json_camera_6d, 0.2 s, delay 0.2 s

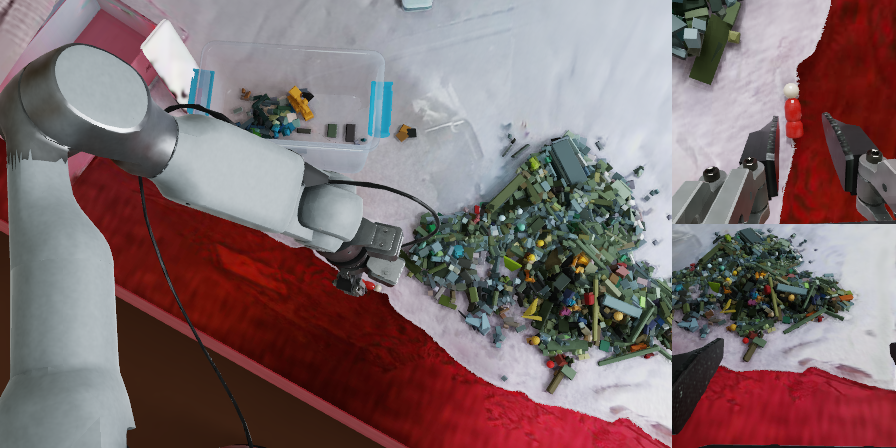R 402 316 997, 21 -59 78, 97 24 -8, 100. L 46 92 1264, 18 36 92, -32 90 -29, 28. Camera 1274, 0 -29 -96
{"right": {"position": [0.402, 0.316, 0.997], "rotation": [0.135, -0.771, -0.623, 0.969, 0.235, -0.081], "gripper": 0.100}, "left": {"position": [0.046, 0.092, 1.264], "rotation": [0.929, 0.246, -0.278, -0.325, 0.901, -0.288], "gripper": 0.028}}

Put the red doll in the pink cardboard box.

{"right": {"position": [0.402, 0.316, 0.997], "rotation": [0.135, -0.771, -0.623, 0.969, 0.235, -0.081], "gripper": 0.100}, "left": {"position": [0.043, 0.089, 1.272], "rotation": [0.930, 0.238, -0.281, -0.318, 0.904, -0.285], "gripper": 0.029}}
